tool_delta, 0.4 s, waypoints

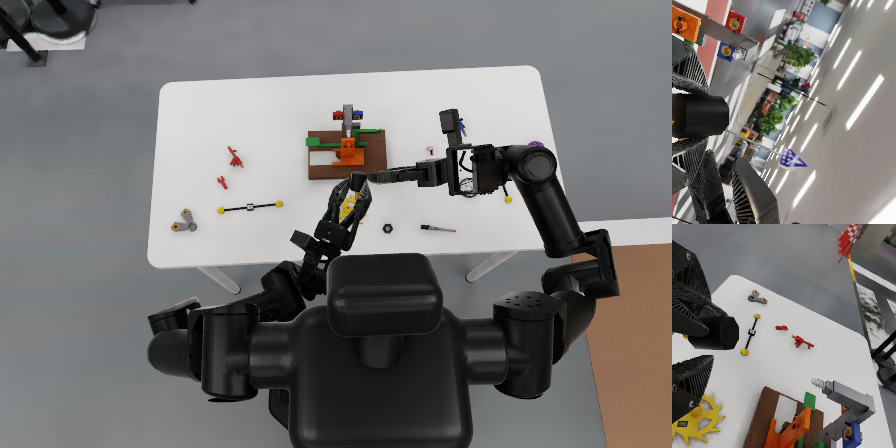R 83 988 428, -84 52 17, 54 71 45, 45. L 45 1021 427, 40 -14 90, 80 -42 -42, 37. Camera 1250, -1 95 30, 100 1 0

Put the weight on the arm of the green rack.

R532620462482507474501 L401502528503460523463
